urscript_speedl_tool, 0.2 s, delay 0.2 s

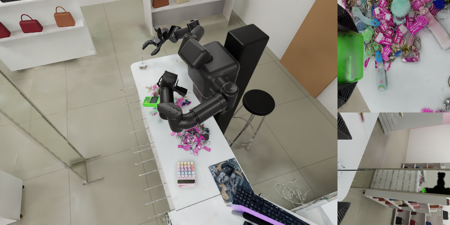R -192 1101 1352, -67 28 -69, -72 0 70, 99. L -54 1125 841, -26 97 -3, -23 -9 -97, 79. Camera 1226, 0 83 56, 100 0 0

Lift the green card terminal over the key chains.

speedl(in_tool([0.058, -0.010, 0.052, 0.27, -0.14, -0.15]), a=5) # right
rq_move(10) # right
speedl(in_tool([0.000, 0.000, 0.000, 0.00, 0.00, 0.00]), a=5) # left
rq_move(160) # left
